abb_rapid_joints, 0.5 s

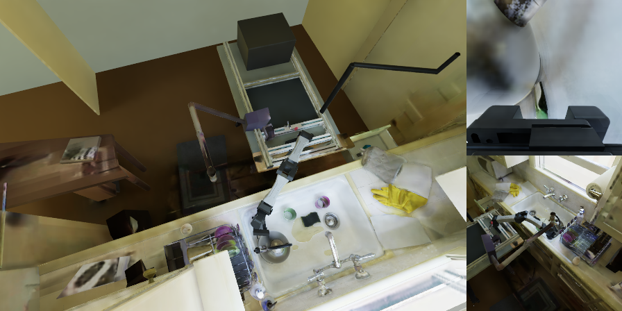R joints -50 167 128 -21 -13 -26, 397 -438 -155, 48 -23 -85, -36 -93 5, 22. Camera 452 -618 1313, -36 12 -93, 31 95 0
MoveAbsJ [-49.6,167.4,127.6,-20.5,-12.6,-26.1], vmax, fine, tool0;
g_MoveTo 22.5;

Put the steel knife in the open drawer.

MoveAbsJ [-49.2,146.5,114.3,-27.2,-11.9,-26.0], vmax, fine, tool0;
g_MoveTo 18.0;
